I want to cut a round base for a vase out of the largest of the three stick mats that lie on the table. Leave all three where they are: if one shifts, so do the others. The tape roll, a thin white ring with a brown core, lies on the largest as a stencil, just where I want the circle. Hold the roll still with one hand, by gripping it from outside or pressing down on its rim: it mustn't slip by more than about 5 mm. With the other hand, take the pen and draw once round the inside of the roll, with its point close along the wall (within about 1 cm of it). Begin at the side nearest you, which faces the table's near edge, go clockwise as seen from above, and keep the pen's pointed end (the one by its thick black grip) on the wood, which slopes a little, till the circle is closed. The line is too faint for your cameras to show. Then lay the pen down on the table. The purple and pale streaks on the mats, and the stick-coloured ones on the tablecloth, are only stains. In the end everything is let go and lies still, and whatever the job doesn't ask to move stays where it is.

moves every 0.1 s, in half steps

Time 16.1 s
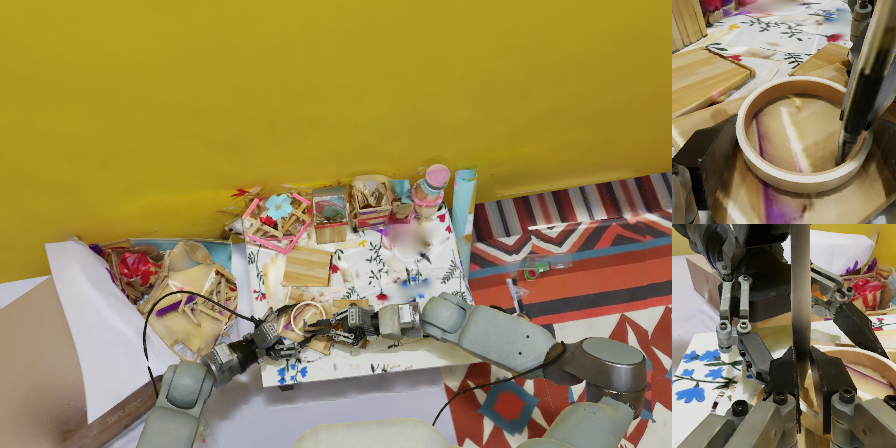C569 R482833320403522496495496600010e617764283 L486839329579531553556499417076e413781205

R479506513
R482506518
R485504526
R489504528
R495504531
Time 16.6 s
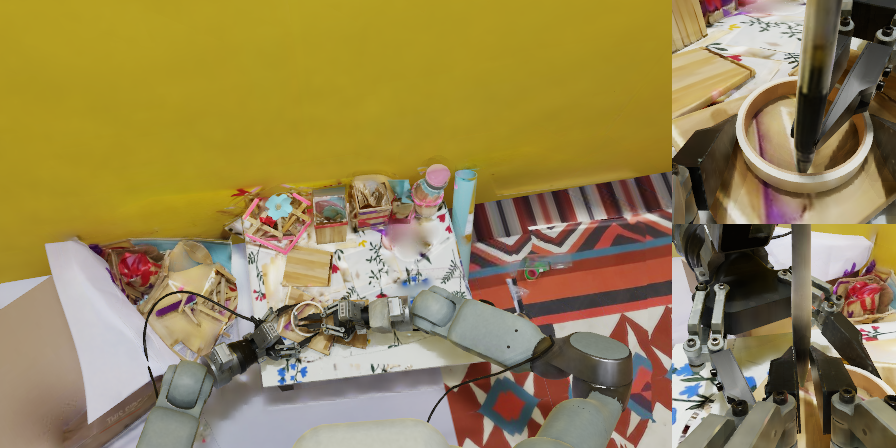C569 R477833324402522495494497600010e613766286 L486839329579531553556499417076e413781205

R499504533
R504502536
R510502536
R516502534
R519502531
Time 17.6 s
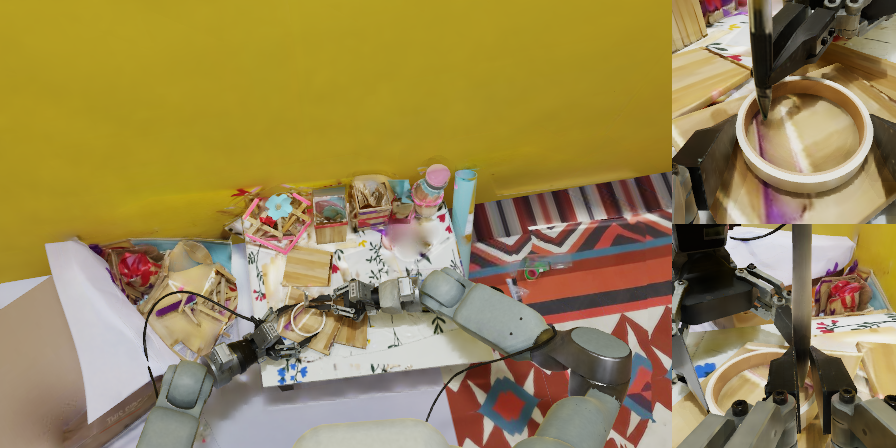C569 R484832334403522496495496600010e613765287 L486839329579531553556499417076e413781205

R533502501
R529502494
R528502487
R523504480
R520504477
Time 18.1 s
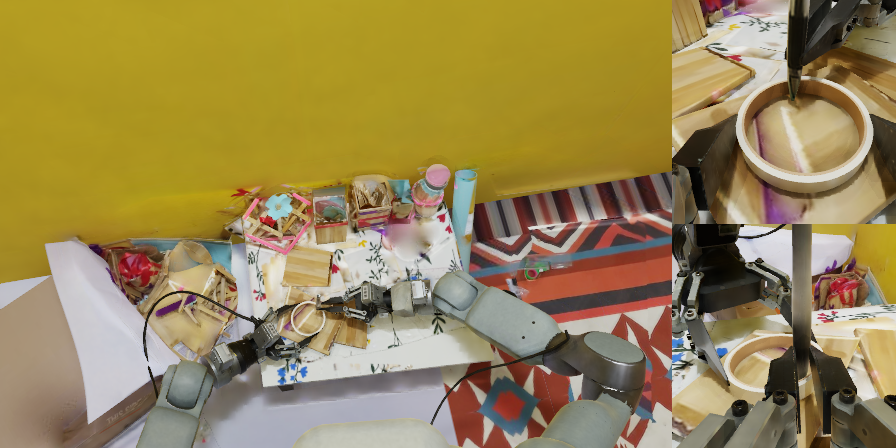C569 R490832332403522496495496600010e617763284 L486839329579531553556499417076e413781205

R513504473e518504474
R511504470e516506473
R505504469
R502506469
R495506470
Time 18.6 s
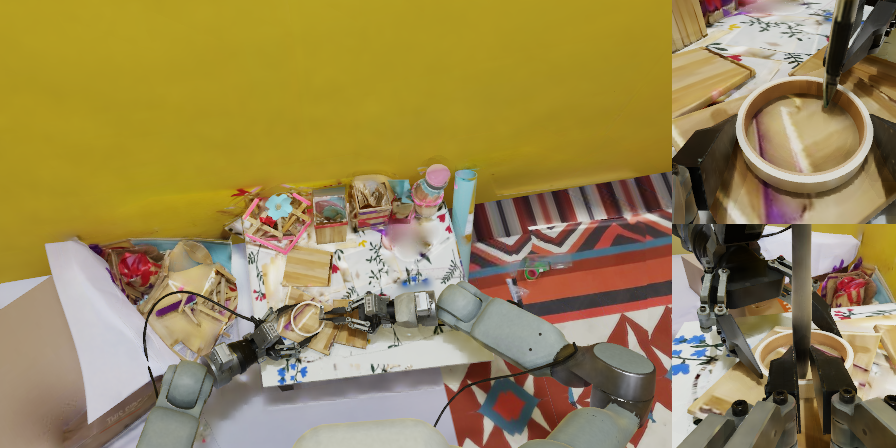C569 R491832326402522497496496600010e620764280 L486839329579531553556499417076e413781205

R491506468
R485506470
R484506475
R479508479
R476508481
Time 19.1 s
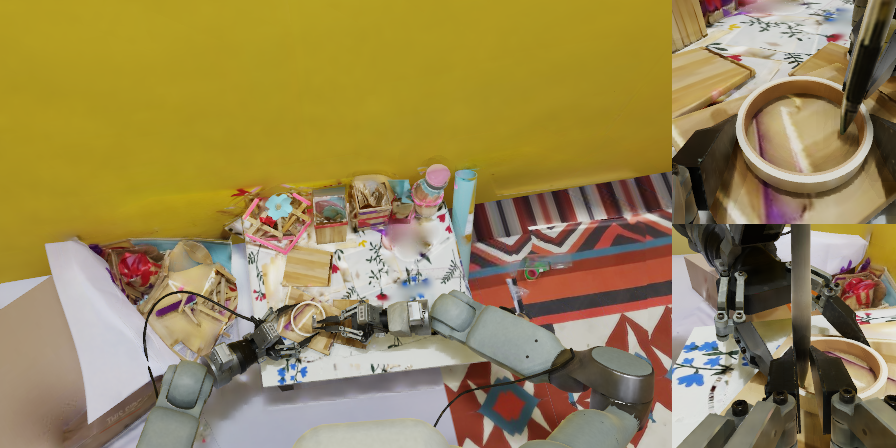C569 R487833321402522497496496600010e620765279 L486839329579531553556499417076e413781205

R474508488
R475508492e486516496
R483498499e493512495
R493490504
R501478507
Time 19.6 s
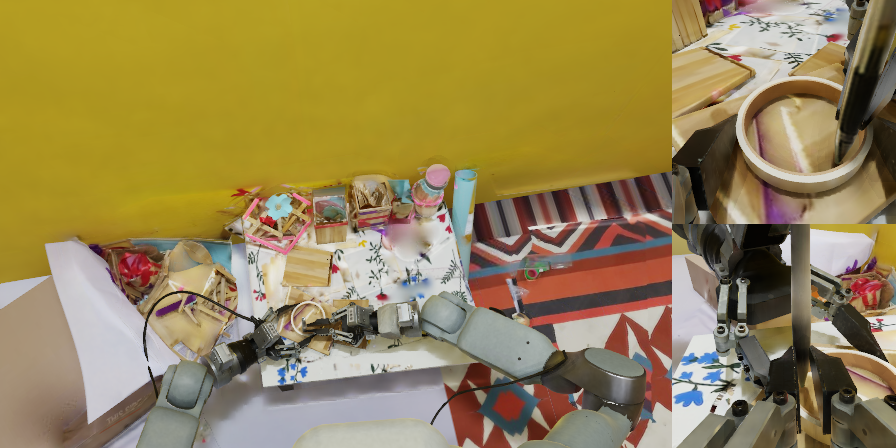C569 R482832320403523496495497600010e618767279 L486839329579531553556499417076e413781205

R505468509
R505474509
R501486504
R501496502
hold
R501496502
R500496503
R500496503
R500498503
R500498503
R500496503
R500496503
R501498504
R500496503
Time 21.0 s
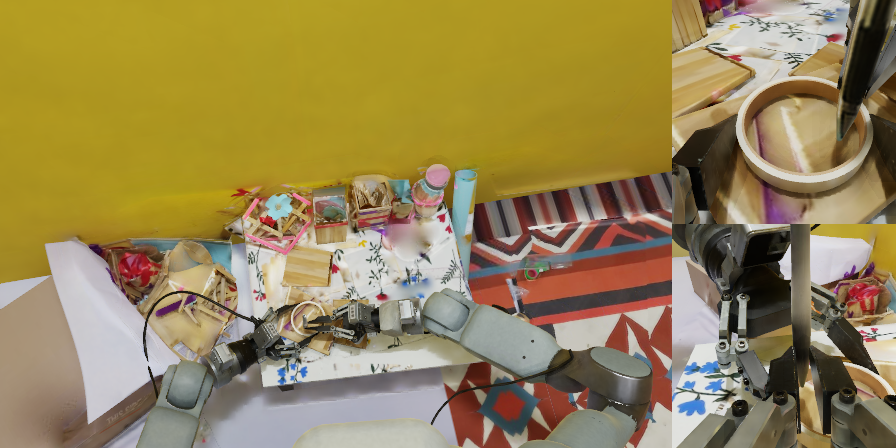C569 R483829321403523496495497600010e620765279 L486839329579531553556499417076e413781205

R511486507513500491492 L500500500500500500520
R518474508528498484492 L500500500500500500519
R525466510534494481492 L500496503502498499515
R525470508534492481492 L501490507
R532478510536492480492 L486472496
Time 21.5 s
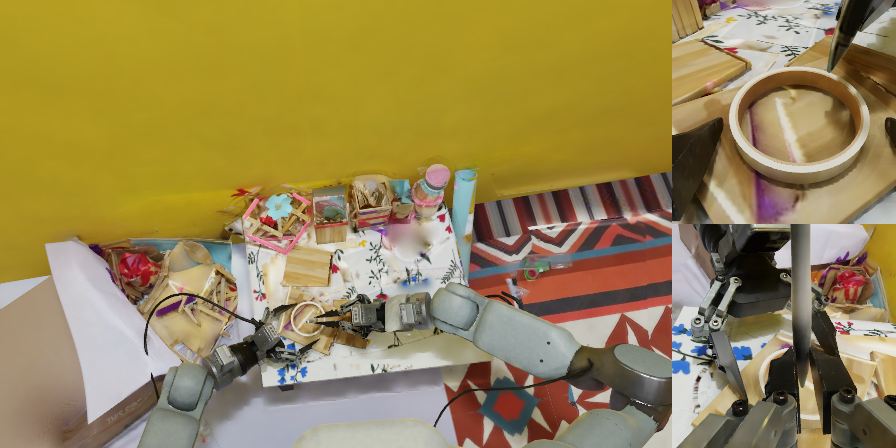C569 R489826324408538500489473596010e627757279 L486840327579532553556498417095e412781204

R532482510533492480492 L470454486
R531484508530492480492 L455446478
R529486509528490481492 L452446472
R518488506519492489492 L466460479
R521490506521492487492 L466462479
